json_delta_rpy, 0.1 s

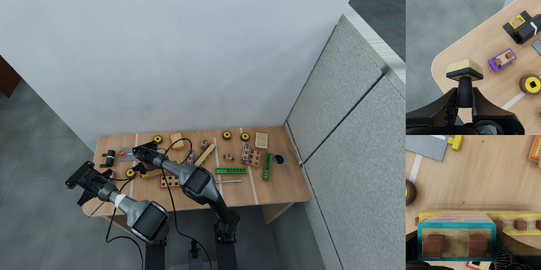R 280 182 88, 22 8 -97, 34 -94 0, 63. L 154 386 164, 22 33 -92, 83 -55 0, 17. Camera -173 -37 1026, 56 -3 -83, -4 -100 0

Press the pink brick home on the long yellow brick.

{"right": {"position": {"x": 0.1, "y": 0.4, "z": 0.4}, "rotation": {"roll": -0.2, "pitch": 0.2, "yaw": 0.0}, "grip": 0.23}, "left": {"grip": 0.00}}
